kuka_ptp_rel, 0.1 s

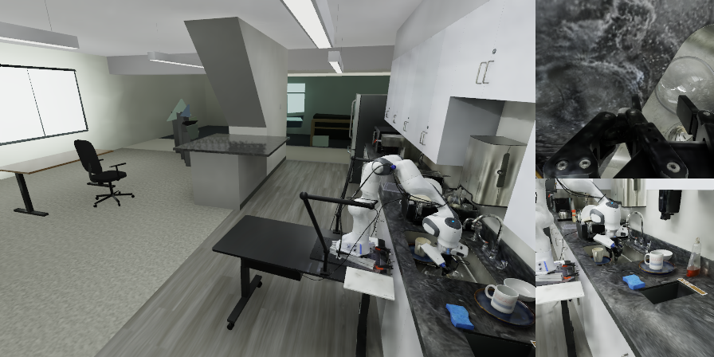R joints -34 7 -1 -134 21 134 -79, 428 -237 194, 7 26 -96, -48 86 19, 41. Camera -16 -1718 1137, -34 88 -32, 93 36 0

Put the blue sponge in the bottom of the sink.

PTP_REL {A1 -0.62, A2 1.17, A3 -0.38, A4 2.19, A5 -1.41, A6 -1.09, A7 -3.21}
GRIP(50.8)
